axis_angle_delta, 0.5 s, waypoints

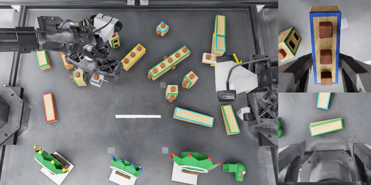R 0 -243 224, -1 11 -99, 100 -2 -1, 56. L 112 119 101, -2 3 -100, -34 -94 -2, 31. Camera -156 -1 806, 29 0 -96, 0 -100 0

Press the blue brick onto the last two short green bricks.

right position: 0.0 0.0 0.0; rotation: 0.44 0.42 -0.79 0.1; gripper: 5.7
left position: 0.8 1.5 0.5; rotation: 0.00 -0.04 1.00 24.9; gripper: 0.0
